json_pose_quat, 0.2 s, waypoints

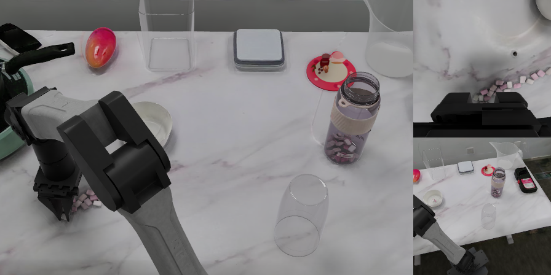R 315 186 12, -1 -2 -100, -43 -90 2, 12. Camera -285 103 941, 59 -19 -79, -31 -95 0
{"arm": {"position": [0.315, 0.186, 0.012], "rotation": [0.009, 0.975, -0.220, -0.002], "gripper": 0.012}}

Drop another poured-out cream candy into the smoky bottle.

{"arm": {"position": [0.329, 0.188, 0.089], "rotation": [-0.023, 0.975, -0.221, 0.027], "gripper": 0.000}}
